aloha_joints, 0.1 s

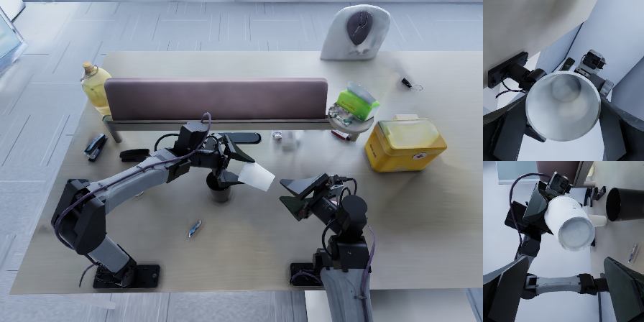R joints -2 13 22 -16 -40 84, 179 -178 253, 78 62 -10, -6 -8 -99, 86. L joints -38 92 68 -7 39 -88, 256 -66 240, 12 -90 -41, 38 -34 86, 76. Camera -177 -48 954, 55 -1 -84, -1 -100 0
[-0.672, 1.613, 1.178, -0.122, 0.681, -1.532, 0.87, -0.029, 0.226, 0.381, -0.282, -0.696, 1.463, 0.99]

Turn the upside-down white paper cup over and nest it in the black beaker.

[-0.701, 1.606, 1.325, -0.481, 0.481, -1.246, 0.40, -0.317, 0.269, 0.471, -0.557, -0.933, 1.137, 0.92]
